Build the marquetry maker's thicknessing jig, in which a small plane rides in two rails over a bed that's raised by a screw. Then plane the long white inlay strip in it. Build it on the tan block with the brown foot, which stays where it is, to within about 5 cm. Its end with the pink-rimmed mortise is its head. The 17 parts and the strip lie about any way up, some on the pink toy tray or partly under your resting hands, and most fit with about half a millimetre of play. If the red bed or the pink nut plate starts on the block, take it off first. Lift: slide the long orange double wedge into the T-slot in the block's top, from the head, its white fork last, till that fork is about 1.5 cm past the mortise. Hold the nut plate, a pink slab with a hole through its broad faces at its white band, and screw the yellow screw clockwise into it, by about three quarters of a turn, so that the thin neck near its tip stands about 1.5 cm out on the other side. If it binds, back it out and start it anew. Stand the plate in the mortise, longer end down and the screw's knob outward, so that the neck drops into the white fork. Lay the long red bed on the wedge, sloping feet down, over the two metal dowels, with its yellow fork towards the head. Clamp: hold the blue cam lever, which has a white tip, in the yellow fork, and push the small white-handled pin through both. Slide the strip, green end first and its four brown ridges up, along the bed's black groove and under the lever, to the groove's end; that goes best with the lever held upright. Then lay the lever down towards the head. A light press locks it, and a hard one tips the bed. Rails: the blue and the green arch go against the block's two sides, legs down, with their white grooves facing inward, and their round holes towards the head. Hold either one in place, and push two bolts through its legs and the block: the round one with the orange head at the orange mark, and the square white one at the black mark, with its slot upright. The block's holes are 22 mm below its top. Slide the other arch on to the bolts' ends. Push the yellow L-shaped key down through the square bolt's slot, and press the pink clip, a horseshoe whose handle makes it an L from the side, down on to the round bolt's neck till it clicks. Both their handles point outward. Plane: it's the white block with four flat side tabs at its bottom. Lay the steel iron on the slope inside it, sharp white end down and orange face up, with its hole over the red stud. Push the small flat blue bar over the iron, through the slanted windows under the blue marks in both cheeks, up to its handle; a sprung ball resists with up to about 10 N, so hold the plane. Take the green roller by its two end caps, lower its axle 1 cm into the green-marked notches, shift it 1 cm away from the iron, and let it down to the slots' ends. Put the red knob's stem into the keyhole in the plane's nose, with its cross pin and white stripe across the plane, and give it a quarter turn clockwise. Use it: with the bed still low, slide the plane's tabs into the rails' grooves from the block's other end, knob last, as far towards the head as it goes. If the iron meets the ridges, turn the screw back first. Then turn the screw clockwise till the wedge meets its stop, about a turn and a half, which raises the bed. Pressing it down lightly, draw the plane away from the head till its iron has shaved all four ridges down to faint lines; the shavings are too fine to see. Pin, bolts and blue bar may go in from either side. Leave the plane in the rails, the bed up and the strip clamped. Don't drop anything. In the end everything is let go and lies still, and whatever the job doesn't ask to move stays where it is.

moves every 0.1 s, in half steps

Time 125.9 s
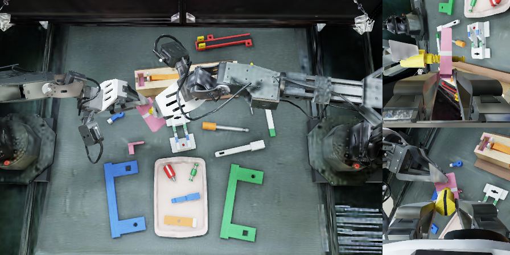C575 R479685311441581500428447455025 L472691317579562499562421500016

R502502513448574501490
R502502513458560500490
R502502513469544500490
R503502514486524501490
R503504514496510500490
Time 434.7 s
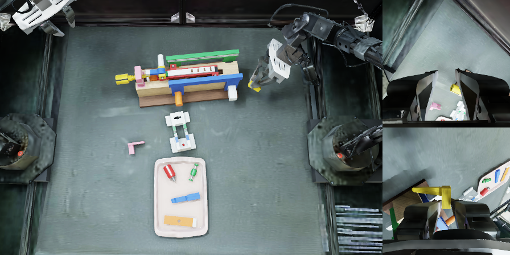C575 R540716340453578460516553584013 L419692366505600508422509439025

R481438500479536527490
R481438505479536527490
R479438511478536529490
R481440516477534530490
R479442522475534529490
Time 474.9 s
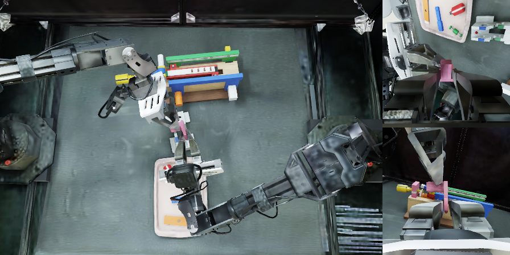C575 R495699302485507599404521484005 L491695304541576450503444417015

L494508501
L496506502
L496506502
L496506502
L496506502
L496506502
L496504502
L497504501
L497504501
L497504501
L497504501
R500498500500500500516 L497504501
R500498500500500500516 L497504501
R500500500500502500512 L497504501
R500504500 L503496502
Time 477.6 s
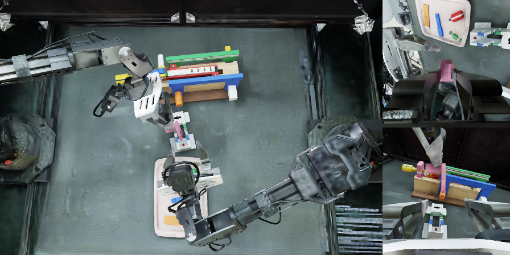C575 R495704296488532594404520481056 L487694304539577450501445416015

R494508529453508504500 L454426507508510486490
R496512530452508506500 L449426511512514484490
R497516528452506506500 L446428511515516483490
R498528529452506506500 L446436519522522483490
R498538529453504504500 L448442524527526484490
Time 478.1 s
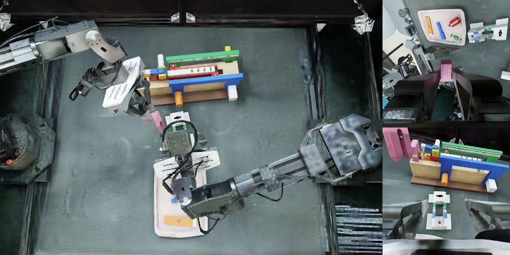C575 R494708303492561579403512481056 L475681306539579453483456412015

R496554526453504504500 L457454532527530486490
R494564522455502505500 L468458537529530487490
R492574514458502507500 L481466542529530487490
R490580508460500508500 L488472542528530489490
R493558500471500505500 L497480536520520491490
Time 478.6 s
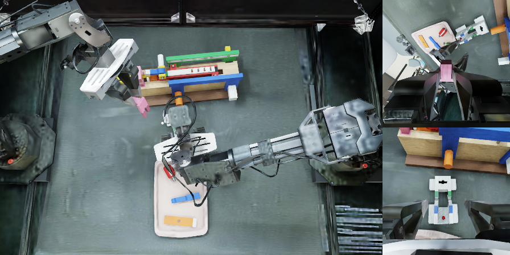C575 R493723308491581558402504480056 L468676313534585460459476412015

R494548499476500504500 L504488540519522493490
R496548495479498504500 L506492548523528493490
R496536495485498502500 L510498560526532495490
R499524497493500500500 L514500565526534495490
R502516497 L517506567525534497490
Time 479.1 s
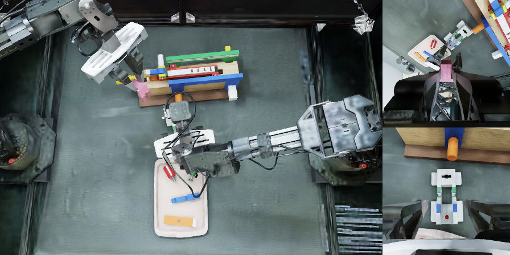C575 R492728308489585551402500479056 L469677324527590467437491423015

R502516497 L520510566525534497490
R500512496 L521512565522532499490
R501512494 L523514566520530498490
R500514496 L524516564519530500490
R500514496 L522516563519528500490
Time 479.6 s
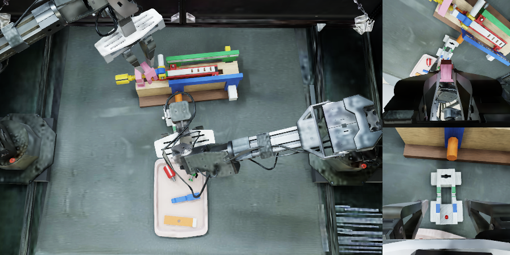C575 R492729308489585551402500479056 L473683337518595474419499441015

R500512496 L524520560516526501490
R500512496 L524520560514526499490
R500514496 L521516553513522498490
R500514496 L518510544512518500490
R500512496 L515508537510514499490
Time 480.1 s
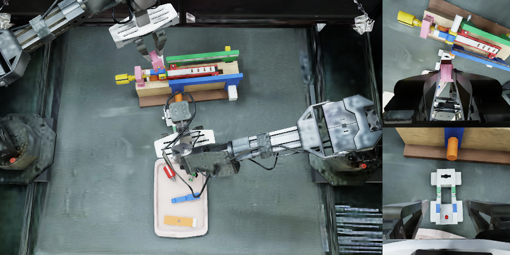C575 R492729308489585551402500479056 L476689346511597478410501456015

R500512496 L515506533508514498490
R500514496 L515506533508512498490
R500514496 L515504533508512498490
R500512496 L513504532508512495490
R500512496 L513504532508512495490
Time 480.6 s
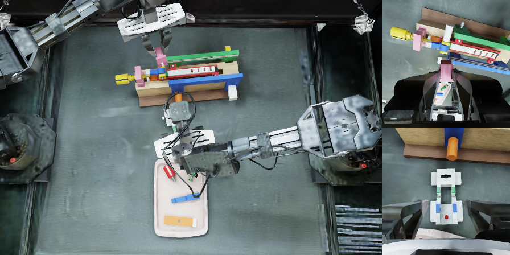C575 R492729308489585551402500479056 L479694351508598480406500466015

R500514496 L514506534508510498490
R500514496 L515506533508510498490
R500512496 L513508532508510498490
R500514496 L513506532507510497490
R500514496 L513506532507512497490
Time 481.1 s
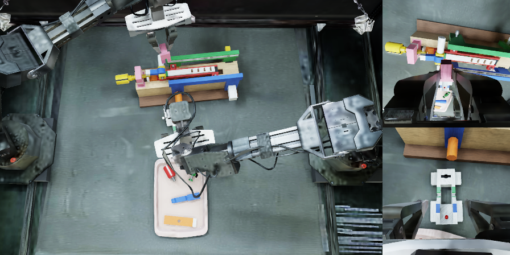C575 R492729308489585551402500479056 L481699357504598482403499474015

R500512496 L515508533507512497490
R500514496 L513508532508510498490
R500514496 L513506532508508498490
R500512496 L514504530507508497490
R500512496 L514506530507508497490
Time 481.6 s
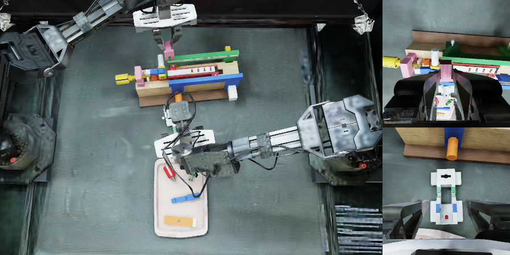C575 R492729308489585551402500479056 L483704361501599483402498482015

R500514496 L514504527508508495490
R500514496 L513500525506506494490
R500512496 L512498522506504494490
R500514496 L507498519505502496490
R500514496 L506502520505502496490
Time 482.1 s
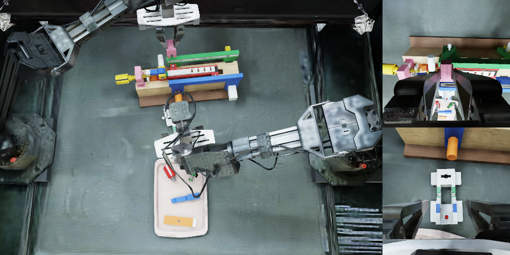C575 R492729308489585551402500479056 L484706363500599484401498486015

R500514496 L510506522
R500512496 L510510525506502499490
R501512494 L509514524
R500510496 L506512520
R500510496 L506512518
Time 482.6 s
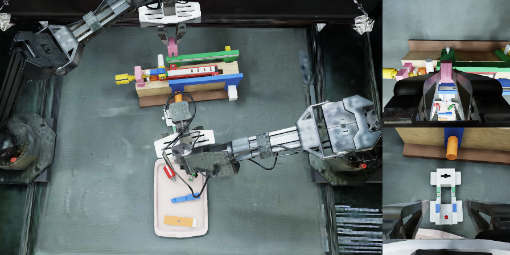C575 R492729308490586551402500479056 L485707366500599485401498487016

R500510496 L506510513
R500508496 L506506509
R500508496 L506506509
R500506496 L507504507
R501504498 L507504507
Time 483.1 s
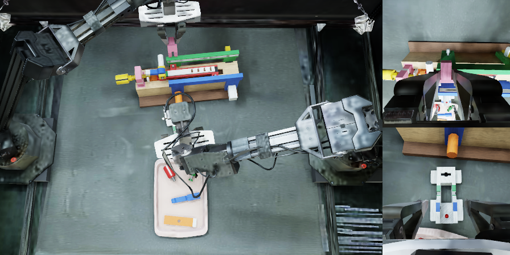C575 R492730308490586550402500480056 L485707367500599485401498486015

L506504506
L506504506
L506504506
L506504506
L506504506
L506504506
L506504506
L506504506
L506504506
L506504506
L506504506
L506504506
L506504506
L506504506
L506504506
L506504506
L506504506
L506504506
L506504506
L506504506
L506502506
L506504506
L506504506
L506504506
L506504506
L506504506
L506502506
L506502506
L506504506
L506504506
L506504506
L506502506
L506502506
L506504506
L506502506
L506502506
L506502506
L506502506
L506504506
L506502506
L506502506
L506502506
L506504506
L506502506
L506502506
L506502506
L506502506
L506502506
L507498504510500499490
L509492505518500502490
L509498508518500502490
L507506511513500501490
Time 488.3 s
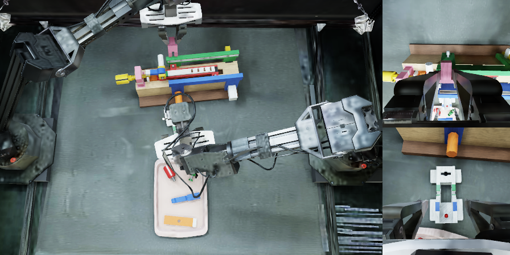C575 R492730308490586550402500479056 L485707367498600491401497487015

L504516512506498499490
L504524512502498497490
L505522510
L507526507498500499490
L507530504497500498490
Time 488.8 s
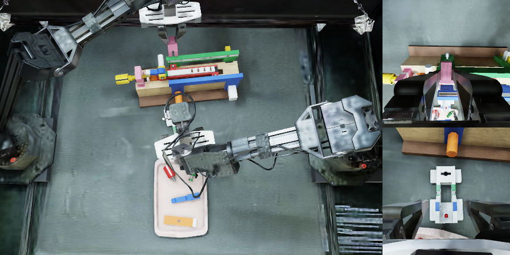C575 R492730308490586550402500479056 L485708368500600491401499486015

L507530500
L508526495496500500490
L508524486494502501490
L509524482493502503490
L511524479493504503490
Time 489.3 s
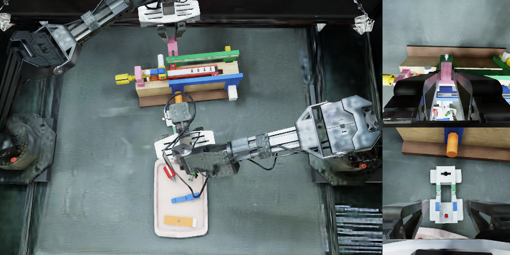C575 R492730308490586550402500480056 L485708369502599489401500485016

L510522476492504502490
L510524476493504503490
L512522477496504502490
L512522477496504502490
L512522477496504502490
L510522476495504504490
L510522476497506505490
L510522476497506505490
L510522476497506505490
L512522477496506502490
L512522477496506502490
L510522476497504505490
L510522476497504505490
L510522476497506505490
L510516480498504503490
L509508485502504501490
L507500488503502502490
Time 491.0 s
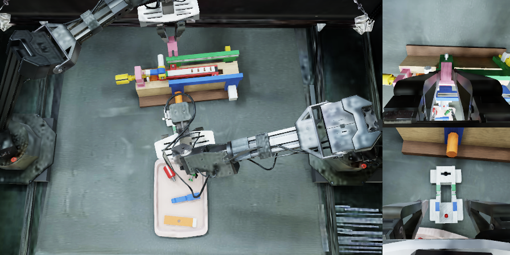C575 R492730308490586550402500480056 L485709369503599488401501484016

L507496493506500501490
L509492494511502502490
L508488495515502502490
L507486497518502502490
L506486501521502501490
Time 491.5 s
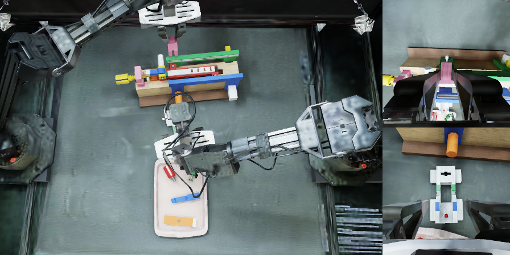C575 R492730308490586550402500480056 L485708368500600494401499484016

L505488508522502499490
L503492511523500500490
L503492511517500499490
L503494511511498497490
L502496513507498497490
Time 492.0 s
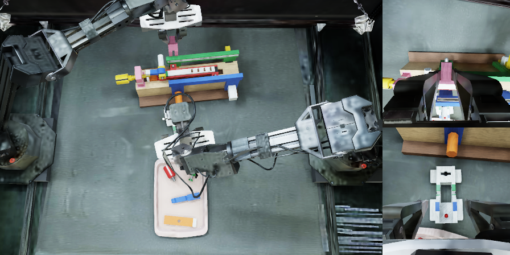C575 R492730308490586550402500480056 L486708368499600504401500485016

L503496511506498499490
L501494510
L502490508
L503486507
L503486507503500495490
L503486507503500495490
L503484507505500496490
L503484507
L503482507505500496490
L503484507
L504482505503500495490
L504486505503500495506
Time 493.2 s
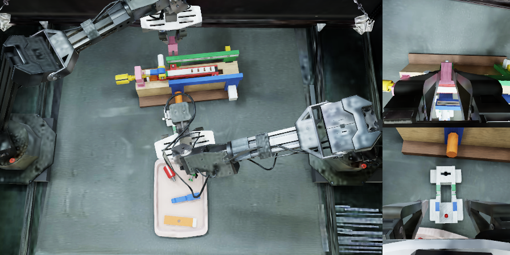C575 R492730308490586550402500480056 L485709369498600504401498485016

L504490505
L504492505502500497500
L505490503
L503492502
L505492503
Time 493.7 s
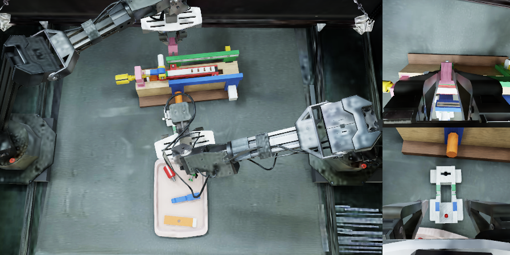C575 R492730308490586550402500480056 L485711369497600504401498485016

L505494503502500497500
L506492501
L506494501501500498500
L504494500
L507490500499500497500
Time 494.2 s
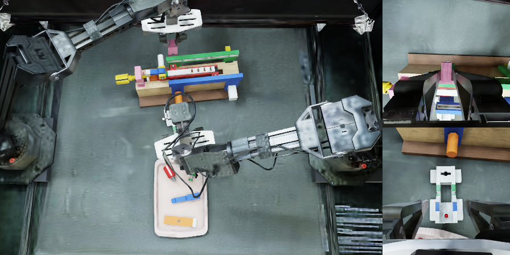C575 R492730308490586550402500480056 L485713368496600503401496485016

L508486498496500495500
L509484496494500494500
L510480495494500494500
L510478495494500494500
L511476490495502492500
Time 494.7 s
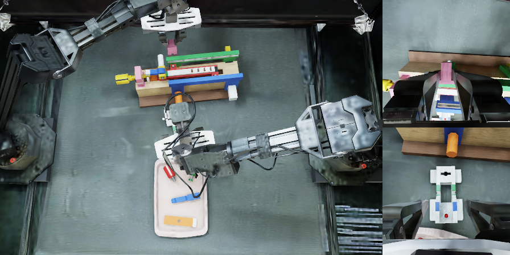C575 R492730308490586550402500480056 L484713368496600497402495483016

L512478488495502492500
L515478488493504493500
L515476488493504493500
L513476487493504493500
L514476485494504491500
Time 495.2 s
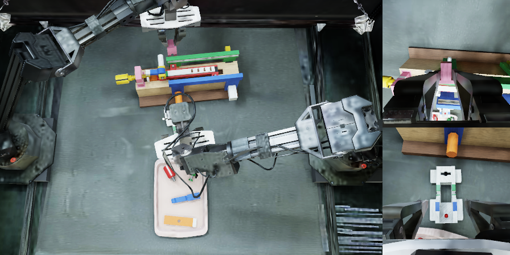C575 R492730308490586550402500480056 L484713368497600491402495483016

L514476485494504491500
L515480483495504492500
L516482486497504493500
L515484488499504494500
L514484490500504496500
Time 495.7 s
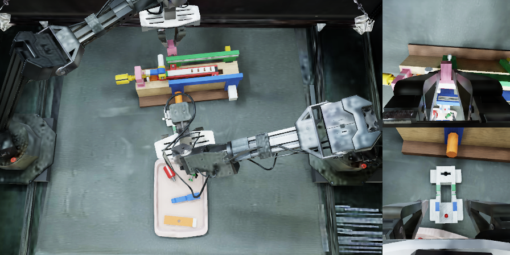C575 R492730308490586550402500480056 L484712367498599487402495482016

L516484489501504494500
L514484490501504494500
L514482490501504494500
L514484490501504494500
L514484490501504494500
L514484490501504494500
L515484488500504496500
L515484488500504496500
L514482490503504495500
L514484490503504495500
L514484490503504495500
L512484491503504495500
L511484490502504497500
L511484490
L511484490
L511484490
L515484488503504495500
L516482486503504495500
L517480484503504495500
L518480483
L519480481502504497500
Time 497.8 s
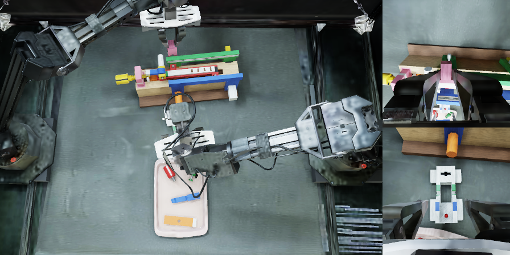C575 R492730308490586550402500480056 L485712367498599487402496483016

L520480479503504495500
L520480479501504494500
L520480479500504496500
L520480479
L520482479503504495500
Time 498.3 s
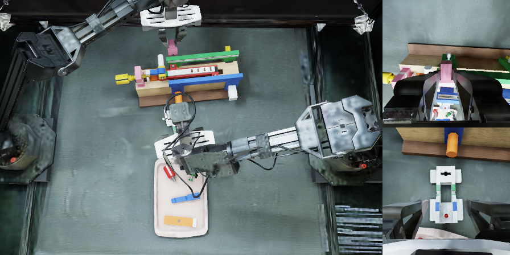C575 R492730308490586550402500480056 L485711367498599487402495483016

L519484481503502495500
L519484481
L517482480
L517482480500504496500
L517482480500504496500
L516482482500504496500
L516484482500504496500
L516482482503504495500
L516482482503504495500
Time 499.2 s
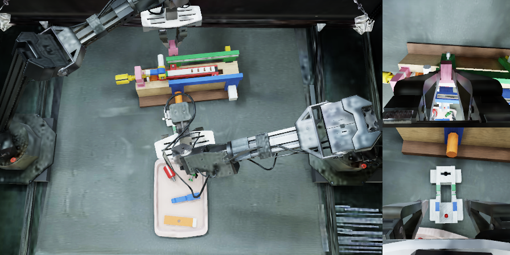C575 R492730308490586550402500480056 L485712366498599487402496483016

L515484483502504497500
L515482483
L515482483
L514484485
L514486485
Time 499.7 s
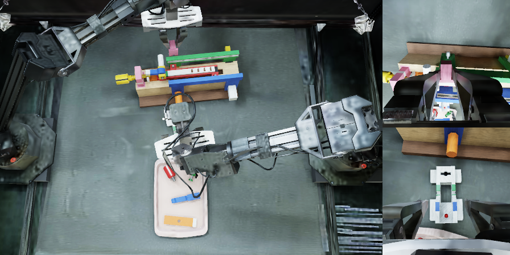C575 R492730308490586550402500480056 L486711366498599487402495483016

L514486485
L514486485
L514486485
L514486485
L514484485
L513484487
L511488490
L508490491
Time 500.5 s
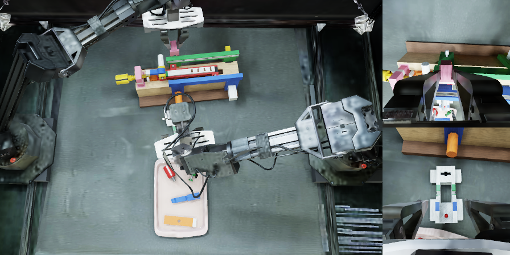C575 R492730308490586550402500480056 L486711365498599488401496484016

L507492493
L507492493
L507492493
L507492493
L507492493
L506490494
L504490493
L506490494
L506492494
L505492496
L505494496
L505494496
L505494496
L505494496
L505494496
L504494498
L501496498
L501496498
L501496498
L501496498
L499498502498502496490
L497500505494502494490
L494502506491504495490
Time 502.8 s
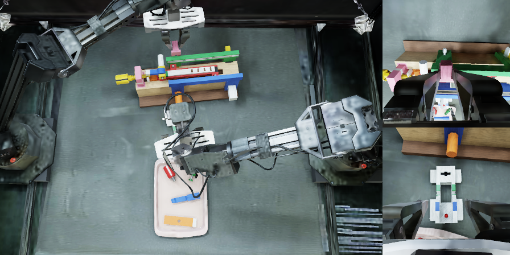C575 R492730308490586550402500480056 L488710365500599487401498485016

L490504508489504495490
L489510510490504496490
L488516512489502498490
L488522512490500501490
L488526512490500501490
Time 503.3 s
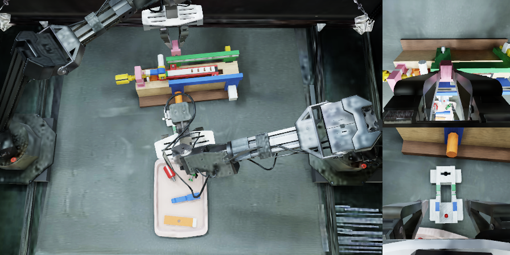C575 R492730308490586550402500480056 L488710365504598482401502488016

L487532513492500502490
L489536514491500504490
L488542512492498505490
L486542510494498506490
L486540510495500504490
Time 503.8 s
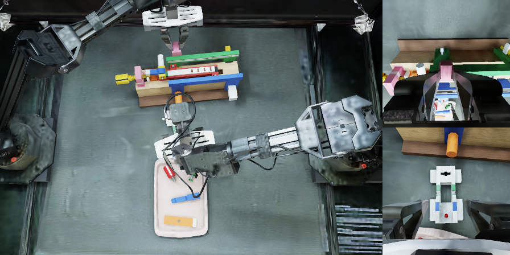C575 R492730308490586550402500480056 L488712365505598479401503488016

L485540509494500506490
L486542508494500506490
L486542508494500506490
L484546507494500506490
L485546505494500506490
